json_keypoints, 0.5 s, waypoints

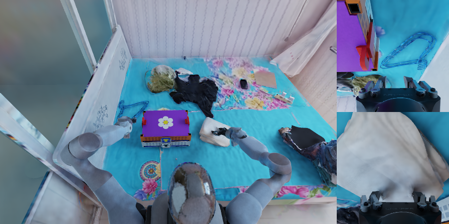R 715 -354 70, 68 29 -67, -39 92 0, 69. L 709 333 264, 79 1 -62, 0 100 2, 38. Camera -120 66 1236, 67 -1 -74, -2 -100 0
{"right": {"points": [633.6, -389.7, 150.2, 732.9, -395.1, 69.6, 697.9, -313.6, 69.9]}, "left": {"points": [614.3, 331.5, 337.9, 708.6, 362.5, 264.4, 708.8, 304.1, 263.3]}}

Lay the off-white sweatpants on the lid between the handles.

{"right": {"points": [618.1, -401.1, 210.0, 705.5, -382.1, 128.4, 693.0, -352.4, 128.4]}, "left": {"points": [614.2, 332.4, 337.6, 708.6, 363.0, 263.9, 708.3, 303.8, 262.8]}}
